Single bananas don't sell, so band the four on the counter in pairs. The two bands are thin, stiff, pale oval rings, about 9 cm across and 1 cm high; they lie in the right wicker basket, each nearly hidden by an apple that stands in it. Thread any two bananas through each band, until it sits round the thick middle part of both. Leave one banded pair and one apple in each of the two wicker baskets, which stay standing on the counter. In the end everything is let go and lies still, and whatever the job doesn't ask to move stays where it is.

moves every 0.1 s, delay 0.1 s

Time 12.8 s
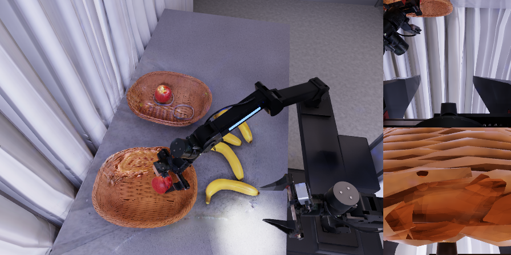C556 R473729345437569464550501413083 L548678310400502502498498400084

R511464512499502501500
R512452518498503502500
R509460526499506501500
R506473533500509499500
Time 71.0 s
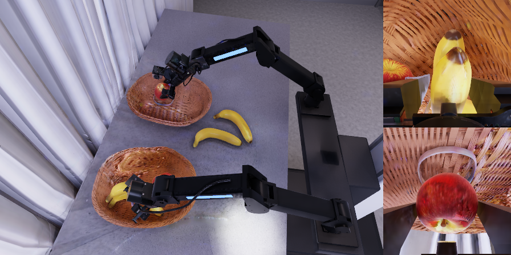C556 R467724451439579507489500401074 L461736331467591524440500420055

R501493499
hold
hold
hold
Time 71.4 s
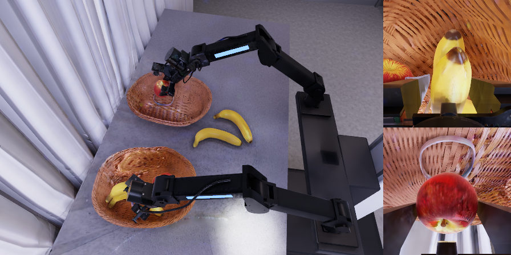C556 R467721452438578507489500401074 L461736331467591524440500420055

R508499493500499498490 L503489499
R516499486500497496490 L505478496
R522498477500496494490 L507469495
R525498472499495494490 L508468494
R525499473499495494490 L510473495
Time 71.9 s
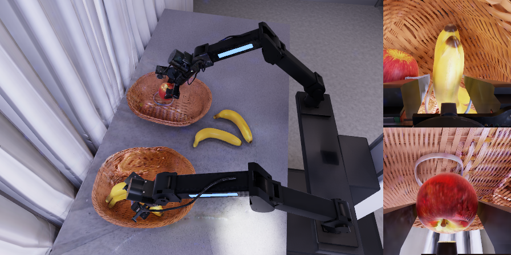C556 R474721446443582505492501400074 L462727330466591524441499419055

R525499475499495493490 L514475494
R527499475500495493490 L517474493
R528499475500495493490 L517473493
R522504477500496494490 L522477492
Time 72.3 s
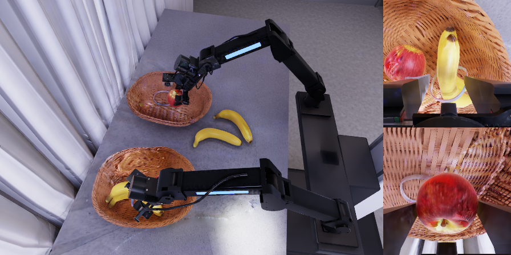C556 R484721436450587501499501400074 L467716327466591524441499419055

R517508483500497495490 L525483491
R514510488500498496490 L521487492
R511507491500499497490 L516489493
R507504493 L512491496
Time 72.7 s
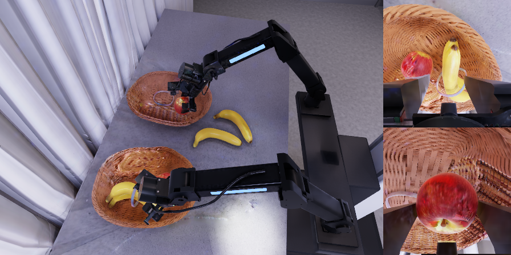C556 R491725430456590499503500400074 L475709323467592524441500419055

R504504495 L510493497
R501505498 L509494498
R499505500500500500490 L507495498
R499505500 L506496498
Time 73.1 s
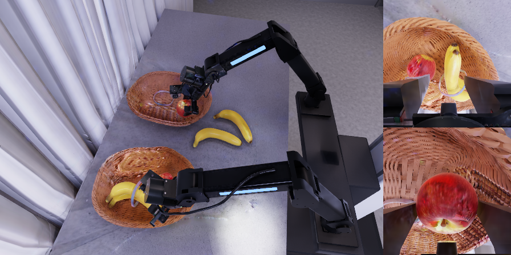C556 R493727428457590498504500400074 L479706322467592524441500419055

R499506500 L506496498
R500507500 L506496499
R500508500 L506495499
R500506499 L504497500
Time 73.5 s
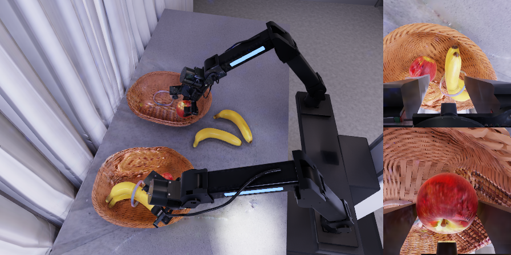C556 R492728428457590498504500400074 L482705320467592524441500419055

R500503499500500500514 L501498500
R500502500500500500511
R501502500500500500508
R501503500
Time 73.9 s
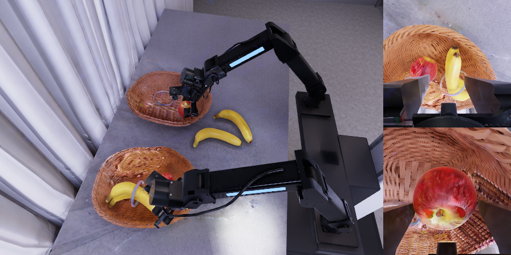C556 R492729428457590498504500400082 L482704320467591524441500419055

R501502500
hold
hold
hold
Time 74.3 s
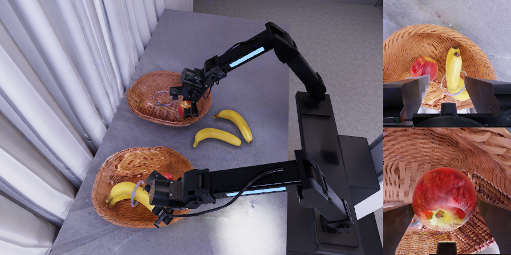C556 R492729428457590498504500400083 L482704320467591524440500420055

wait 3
R503491500
R505480500
R503467504500504500500
R498459508500508501500
R487474515500514501500
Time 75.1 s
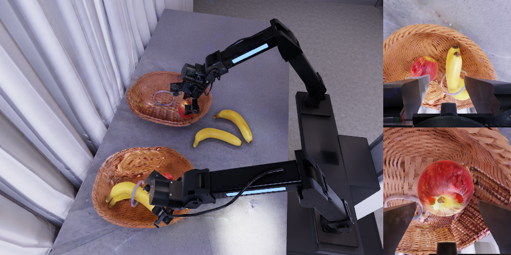C556 R493722428457590499502500400083 L482704320467591524440500420055

R479491519500519501500
R476504523500522501460
R476507524500522500460
R478504524500522501460
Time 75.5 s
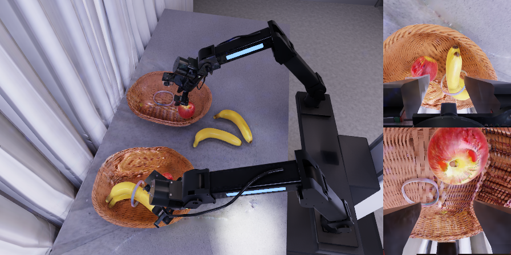C556 R484718435455589509481500402059 L482704320467591524440500420055

R482504525500522501478
R490506526501523501491
R496507527501522501500
R500504519501515500500
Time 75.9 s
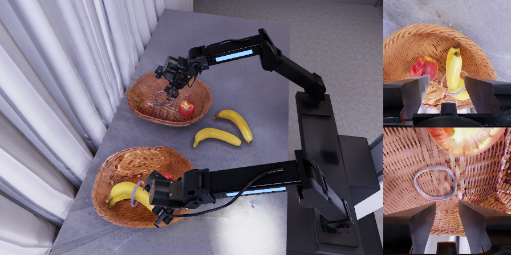C556 R476719443456588521456499410029 L482704320467591524440500420055

R503503516501512500500
R505503516501512500500
R505503516501511501500
R505504514501510500500
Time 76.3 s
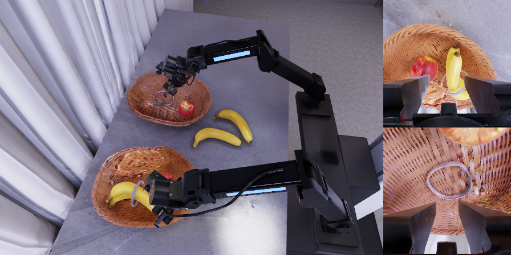C556 R477721449459587527444499417029 L482704320467591524440500420055

R503502511501508501500
R503500509501506501500
R504501509501506500500
R504499510501506501500
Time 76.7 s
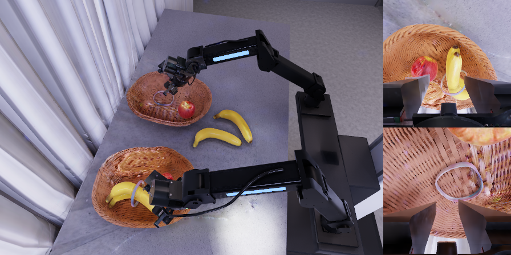C556 R478723452461587530437499422029 L482704320467591524440500420055

R505498511501506501500
R503498509501505501500
R501496506502504501500
R500495504502503501500
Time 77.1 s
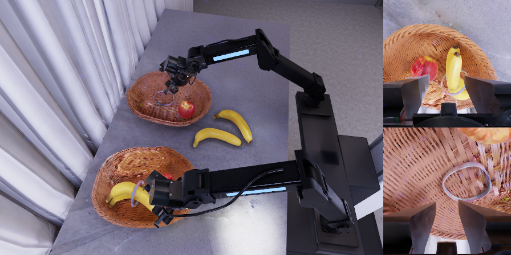C556 R480724454463587532434499425029 L482704320467591524440500420055

R500495503
R500496502
R500496502
R500497502
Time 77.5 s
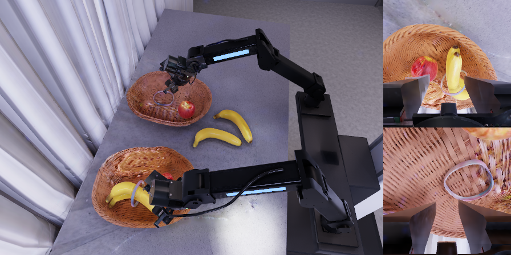C556 R480723455463587534432500426029 L482704320467591524440500420055

R501498501
hold
hold
hold
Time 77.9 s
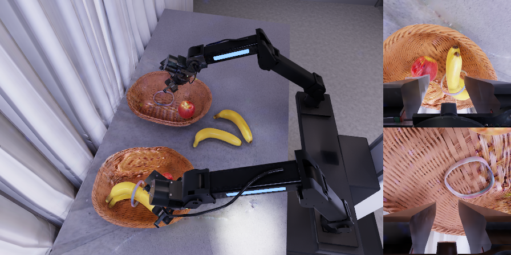C556 R479722456463586534432500427029 L482704320467591524440500420055

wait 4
R498511502
R497522504499501500500
R494532507499502500500
R493538508
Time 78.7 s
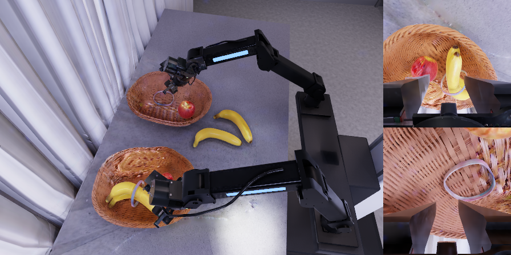C556 R479726456463586535432500427029 L482704320467591524440500420055

R493532508
R492523507
R493511503
R496505501
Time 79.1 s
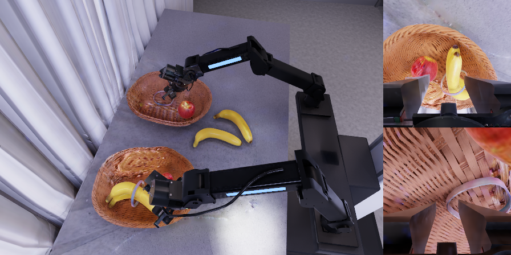C556 R477737459464587535430500429029 L482704320467591524440500420055

R498503500500499500471
R499504500500499500471
R499504500500499500486
R499504500
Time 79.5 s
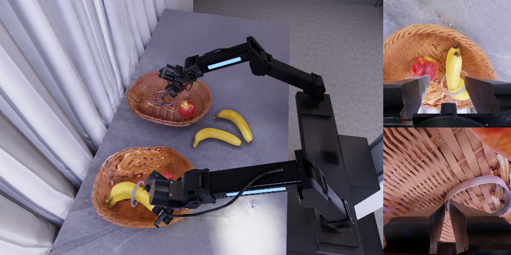C556 R477737459464586535430500428005 L482704320467591524440500420055

R500503499
R501503499
R501496499
R501488499
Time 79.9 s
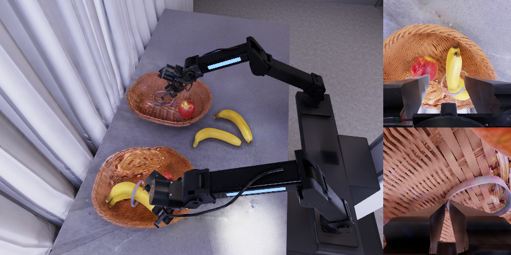C556 R476737459463586535430500428005 L482704320467591524440500420055

R502474499
R500461500
R499460500
R499466500
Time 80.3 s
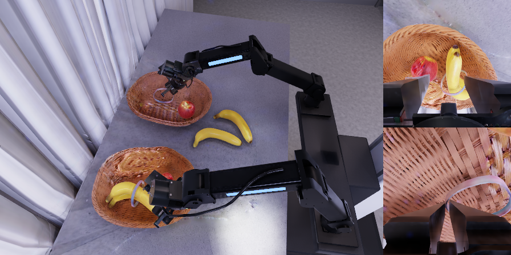C556 R477732459465587535431501428005 L482704320467591524440500420055

R501482500
R502491500
R500493500
R499492501
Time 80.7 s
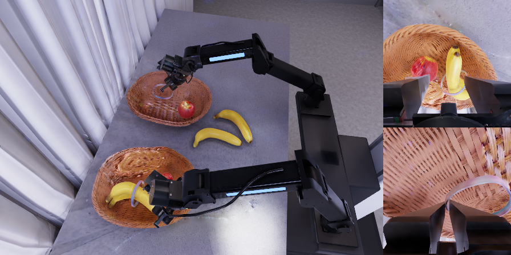C556 R477725459465587535431501428005 L482704320467591524440500420055

R499492501
R499494500
R499495500
R499495501
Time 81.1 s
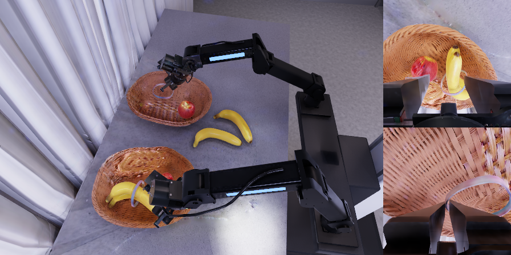C556 R477724459464587535431500428005 L482704320467591524440500420055

R499496501
R500498500
hold
hold
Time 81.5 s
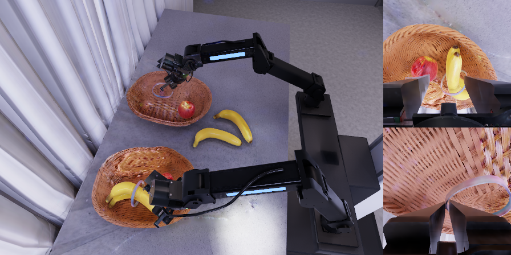C556 R477723459464586535431500428005 L482704320467591524440500420055

hold
hold
R505497491500498503496 L507499508504501499484
R509493481501495506496 L513499515507502499484
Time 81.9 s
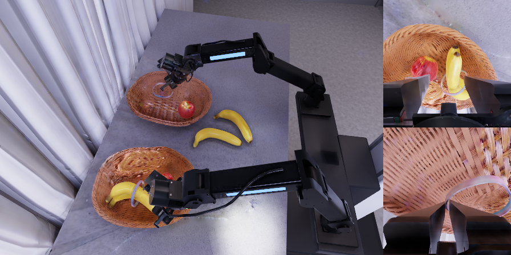C556 R478724459464587535431500428005 L483704321468591525440501420051

R509486472502492511496 L519497523511503500492
R509483467502491514496 L520495528513504502500
R510484468502491514496 L519494530514504502500
R512485470502491514496 L519494530514503502500
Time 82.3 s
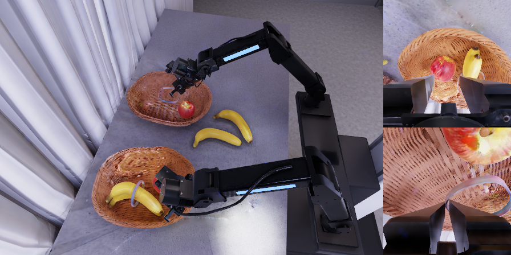C556 R484720448452582532438494422005 L491704328470588538437512423040

R515485471502490514496 L520494529514503502500
R516484471501490514496 L521494529514503502500
R517485472500490513496 L520494529514503502500
R519486472499490513496 L520494530514504501500
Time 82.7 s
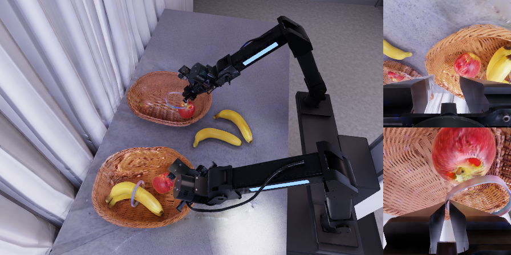C556 R493716437437573527449487415005 L500703338471579553435524428040

R520486472499490513496 L521494530514504500500
R522487473498490513496 L522493529514504499500
R523487474498490514496 L522493529514503499500
R524487475498490514496 L522493529514503499500
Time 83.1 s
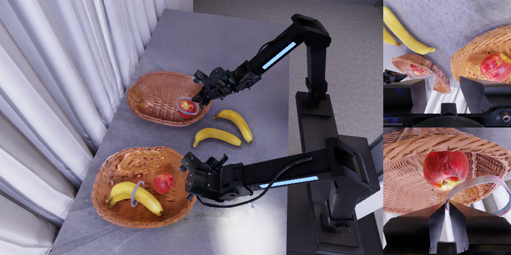C556 R503712428424563518461479410005 L509702349475569568432537437040

R513489483498493509496 L512494519509502500500
R513489483498493509496 L512494518509502499500
R522490481498492511496 L517495522511502498500
R528489476497490512496 L523494528513504497500
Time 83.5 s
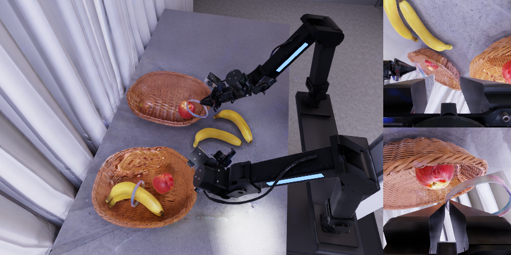C556 R511710422416554510472473408005 L515701357479561577432547444040

R515489483497493509496 L514494519509502499500
R515488483498493510496 L513493519509502499500
R523490480498492511496 L517494522510502498500
R529489476497490512496 L523494528513504496500
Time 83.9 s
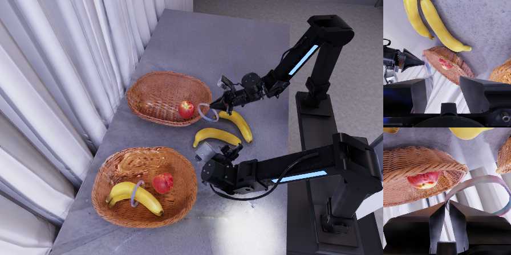C556 R520708415410545501483468407005 L522700364483551584432556452040

R516488484498493509496 L513494518509502498500
R511489487498494508496 L513493519509502498500
R513491487498494507496 L518494525511503497500
R515493487499494507496 L521494528512504497500
